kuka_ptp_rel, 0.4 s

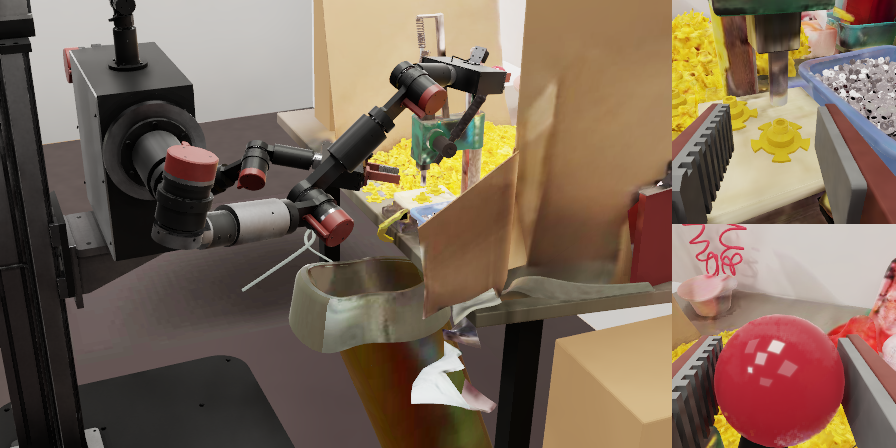R joints 165 -115 -74 -56 -3 54 -20, 766 -49 331, 90 38 -21, 39 -92 -1, 38. L joints -89 -110 139 -106 45 44 -26, 591 50 103, 91 -37 -19, -38 -93 0, 32. Torso joints 367. Base. Camera -220 -1598 876, 34 83 -44, 92 -38 0

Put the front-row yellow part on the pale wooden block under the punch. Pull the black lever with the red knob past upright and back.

R: PTP_REL {A1 0.53, A2 -0.63, A3 1.98, A4 0.94, A5 -0.94, A6 -0.23, A7 -0.82}
R: GRIP(26.5)
L: GRIP(33.3)
SET_base({forward 0.0, left 0.0, turn_left -0.23})
